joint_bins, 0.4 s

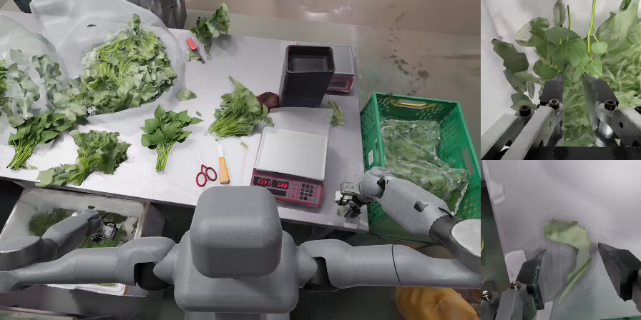R joints -55 -38 -5 123 35 -12 -46, 258 -438 16, 1 0 -100, 100 -9 1, 50. L joints 34 5 53 -91 19 -6 30, 184 641 -233, 4 17 -98, -97 26 1, 19. Camera -86 -6 1095, 47 1 -88, 2 -100 0

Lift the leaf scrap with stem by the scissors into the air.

127 129 128 128 127 127 129 146 126 135 126 122 127 126 132 54
